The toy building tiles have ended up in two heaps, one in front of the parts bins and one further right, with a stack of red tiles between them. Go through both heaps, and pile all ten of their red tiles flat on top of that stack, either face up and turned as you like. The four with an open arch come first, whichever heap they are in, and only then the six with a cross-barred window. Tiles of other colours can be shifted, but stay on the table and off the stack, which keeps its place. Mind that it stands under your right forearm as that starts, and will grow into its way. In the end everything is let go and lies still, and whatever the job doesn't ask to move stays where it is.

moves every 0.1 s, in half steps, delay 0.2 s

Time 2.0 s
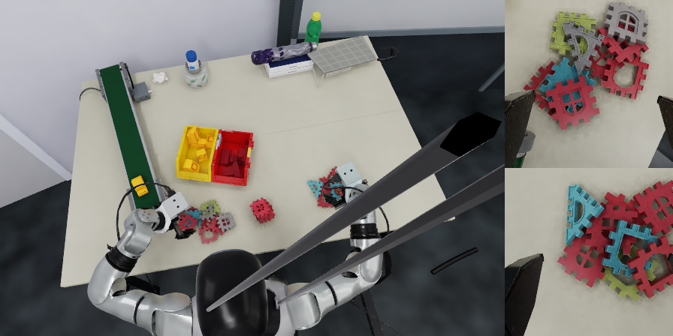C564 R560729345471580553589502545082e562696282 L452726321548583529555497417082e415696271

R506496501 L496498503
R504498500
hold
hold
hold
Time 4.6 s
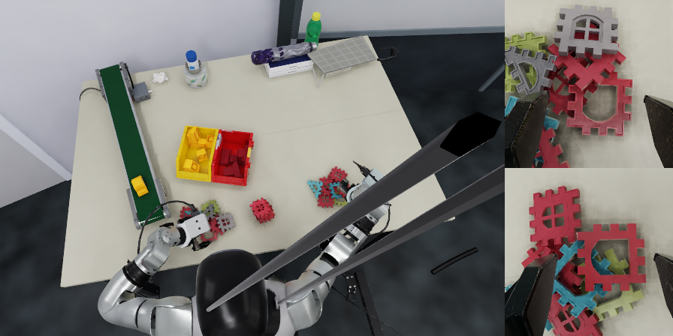C564 R575740349510581557574533441064e551702294 L464740316554578532538512408063e417707265

R497496506
R496498503
R496500501
hold
hold
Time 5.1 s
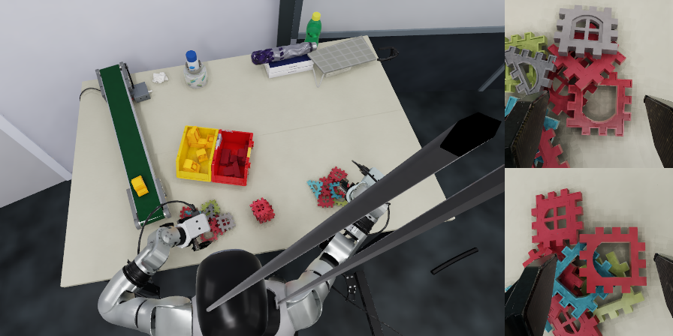C564 R575739350510581558575532442064e551702294 L464740316554578532538512408063e417707264

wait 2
R498520500 L500520500502500498500
R498538500498500498500 L500540500504500497500
R500542500500502496500 L498546502506500497500
R502538498 L500538504506502499500
R504520497 L500522504
R506506499 L500510502
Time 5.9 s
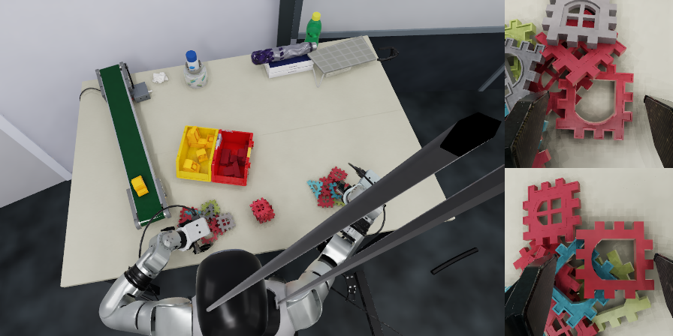C564 R573746350510581558575532442064e550705293 L464747316555576534538513408063e418709262

R506502499 L500504500
R506504499
R504504499
R506502497
R504502497
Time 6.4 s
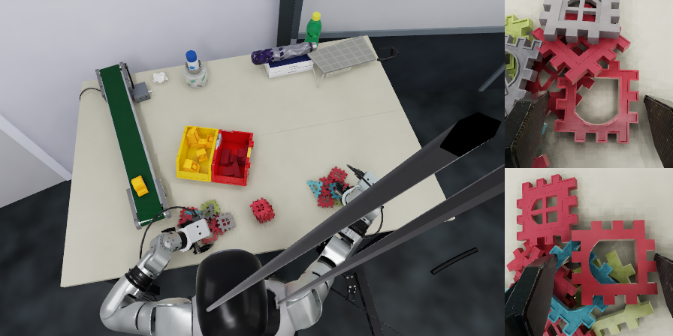C564 R573746350511580559575532442064e549706293 L464748316556576534538514408063e418710261

R504502499
R502500498
hold
hold
hold
L500500500500498500465
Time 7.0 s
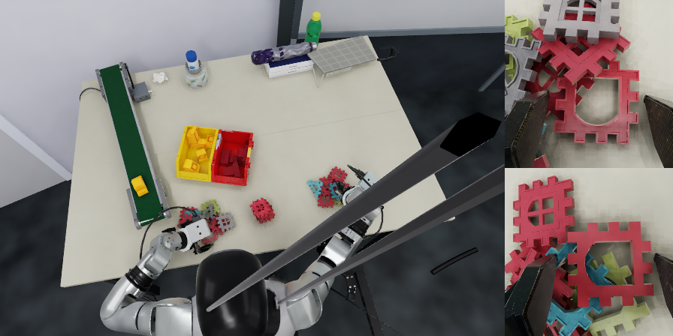C564 R574746350511580558575532442063e550706293 L464748316556576534537514408063e418710261

L500502500500498500465
L494490483500500500477
L490480465500500500477
L515440480494502499477
L545402512492502499490
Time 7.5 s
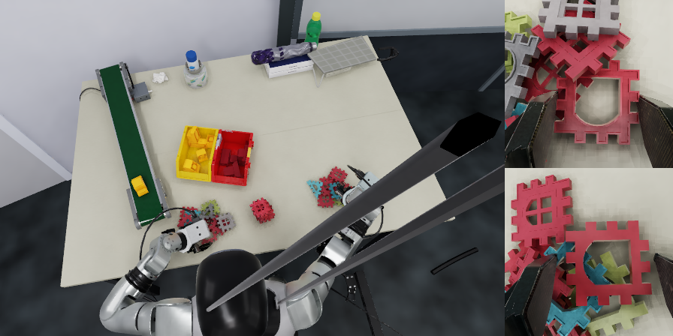C564 R574746350512581558575531442063e550706293 L463748314555576534538514409052e418709263

L581400542480504501490
L597426548465502504490
L595460548461500507490
L581482544463496509490
L558498534477496507490
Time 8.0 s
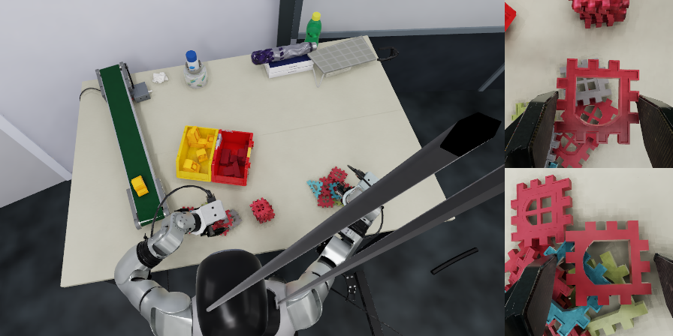C564 R574746350512581558575531442063e550706293 L482726323557578525533506406052e427704284

L543504526487496504490
L516506516496496503490
L507498511
L499494508
L501492506
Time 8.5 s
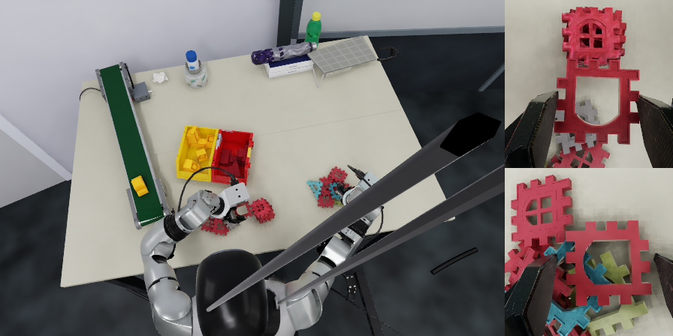C564 R574746350512581558575531442063e550706293 L490727327554583516535495406052e439700297

L501492506
L501492506
L501494504
L500496502
hold
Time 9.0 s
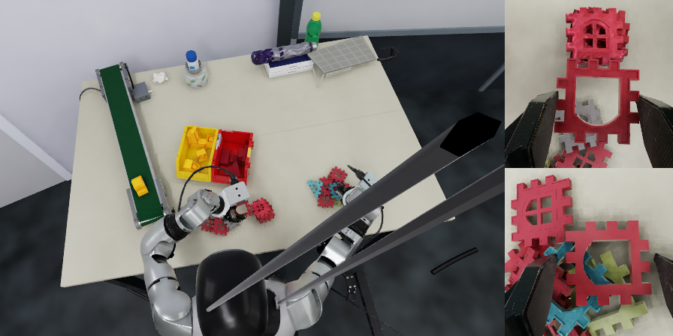C564 R574746350512581558575531442063e550706293 L490727328554583517535496406052e440700297

hold
L523506509
L546516518502500498490
L567532527
L573542531504498500490
L549540524
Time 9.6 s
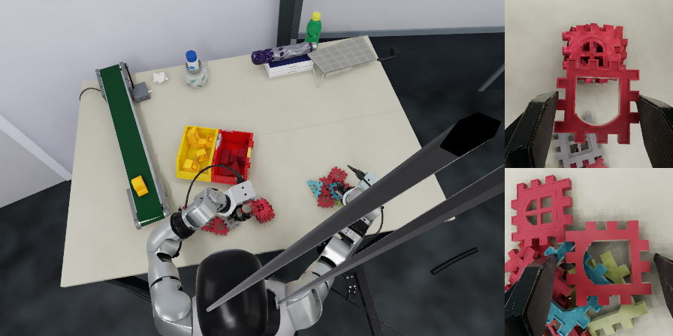C564 R574746350512581558575531442063e550706293 L497729330555582517534496406052e444701298

L524536517
L503522508
L504514500
L504504497
L502504496
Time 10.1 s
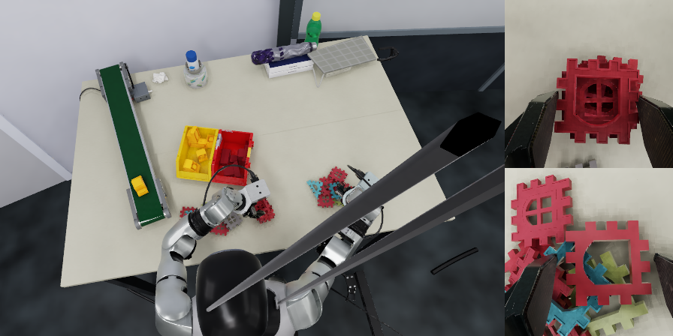C564 R574746350512581558575531442063e550706293 L504735334554582519536498407052e451703299

L502504496
L502504496
hold
hold
hold
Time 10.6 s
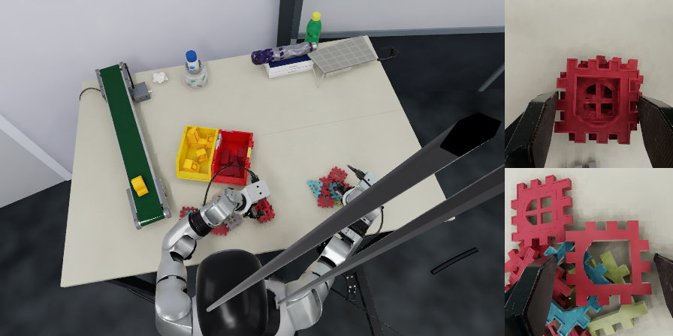C564 R574746350512581558575531442063e550706293 L504735333554582519536498407052e451704299

R500502500500500500464 L500498498500502500514
R500502498500500500465 L500498500500502500512
R502478498500500498477 L500488500500502500509
R500458498500500498477 L498476502
R479444489500482496477 L474472501
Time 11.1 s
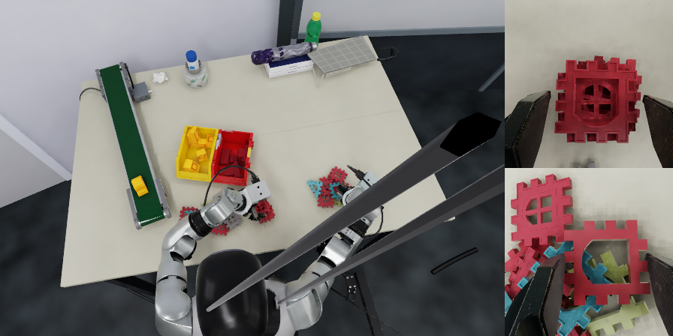C564 R574746350512581558575531442052e550706292 L504735333554582519534499406062e450703299

R460438485505464493490 L454474498
R433446473508440487490 L426484497
R413456467508426483490 L416492491
R393460466510414483490 L404498492
R378458473512410487490 L408498490
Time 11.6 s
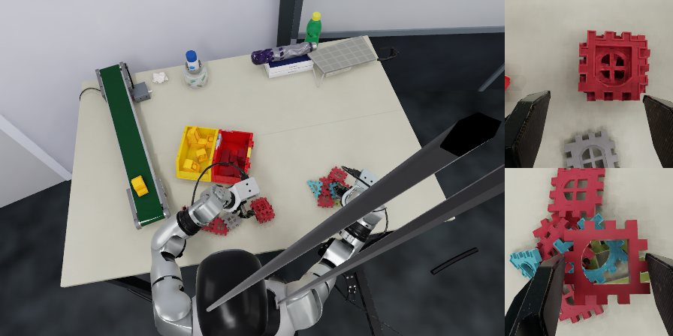C564 R568737346505579561588526459052e552707290 L494731334552583519536499407062e443700298

R381462467512412487490 L406498492
R388464462510414485490 L406498494e431474453
R392466458510416483490e534450472 L404496496500502498500e440472450
R396466459510416483490e531436480 L404498496
R406472464508418485490 L410502497
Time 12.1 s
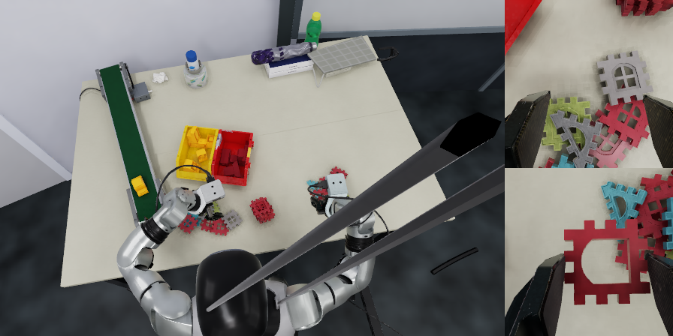C564 R544728337473577558595512528052e561702280 L469732332552583520536500407062e425697287

R415478469508418487490 L409500501
R428480481507438489490 L419498502
R427482487507456493490 L429496503
R436490496504474500490 L445494503
R454502498498486500490e489492527 L455494504
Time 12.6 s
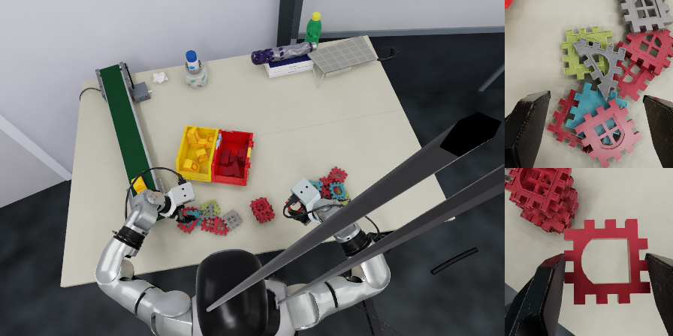C564 R524723331452577542566501575052e564691279 L452733331554583517534497406062e418694279

R479504503e494488513 L471494504
R493500505 L481496504
R505498507 L490496503
R507492511 L490496503
R505490511504504502490 L490494503
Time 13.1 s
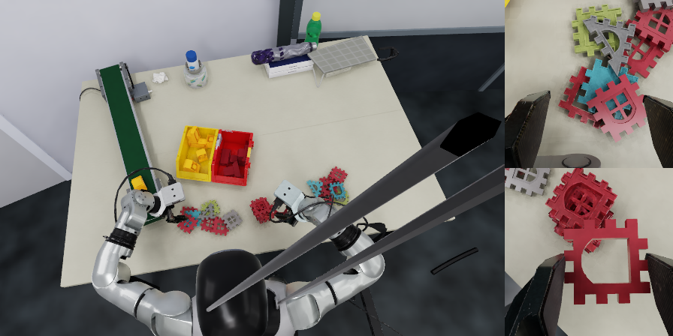C564 R517724329450579536559501580052e562691284 L447733331554582517533498406062e417693278

R507492511504504502490 L490494503
R505492509 L494496503
R503492506 L496498501
R501494504
hold
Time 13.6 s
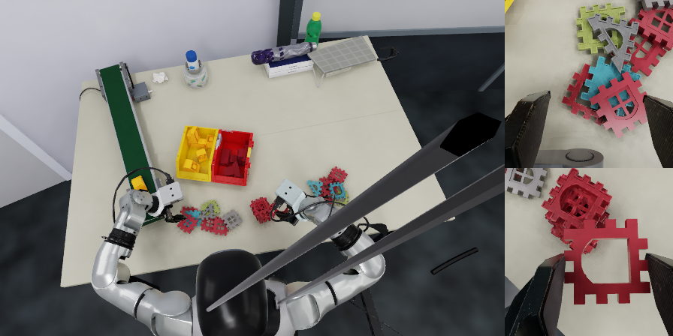C564 R518724330450578538561501580052e562690283 L446733331554582518535498406062e417693278

hold
hold
R485506504 L500504498499512506500
R471512506 L501506494501524510500
R444526509498500498490 L503512492503546521500
R428538509497500496490 L506518487504564529500
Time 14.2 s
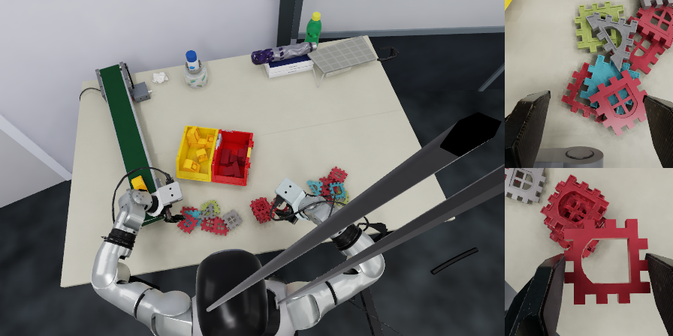C564 R515723332449576540561499579052e560692286 L446733331553583515530499405062e418693279

R437542506495500493490e460518545 L504520484506576535500
R458544501495500493490e475502525 L500524482505580537500
R478540497495500495490 L500522484505584539500
R480536496 L500520486505584539500
R488520497 L498518488506576535500e519478529
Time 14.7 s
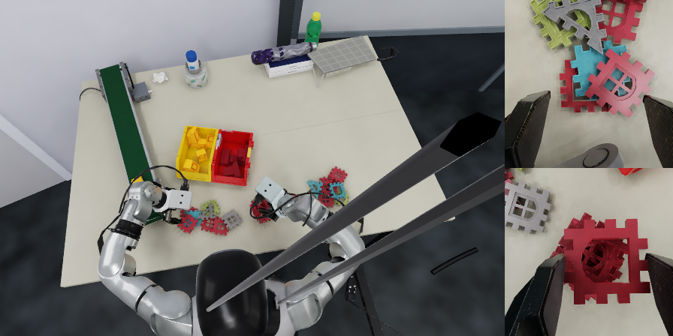C564 R505729334452578540562498579052e554696293 L447736329538592497483504401062e420692283

R494510497 L498516488504568531500e515474522
R495506495 L503522476499544520500
R495504495 L510532467497522510500
R495506495e504490500 L511522477500508502500
R495504495e504490500 L507510489
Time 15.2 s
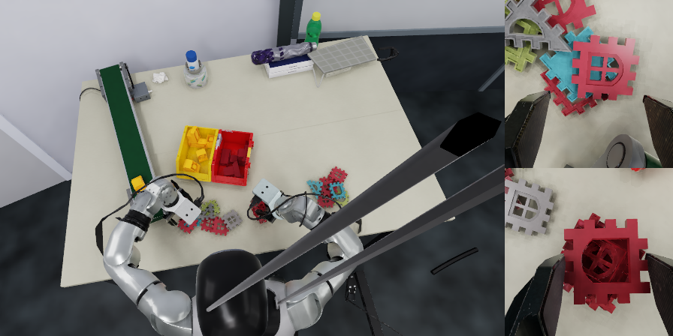C564 R504732334452578539561499579052e553697293 L447740325513598488439498421062e423689288

R496502498 L506502499
R494500497
L504502499
L504502499
hold
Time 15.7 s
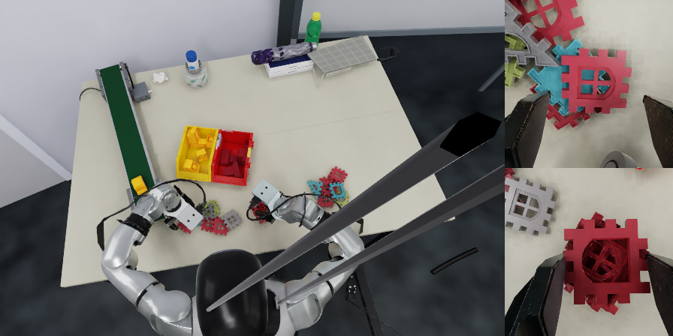C564 R503733334452579538561499579052e554696293 L447741323512598488438498421062e422690287

hold
hold
hold
R500500500502502500514 L500510500
R500500500500500500512 L500520500
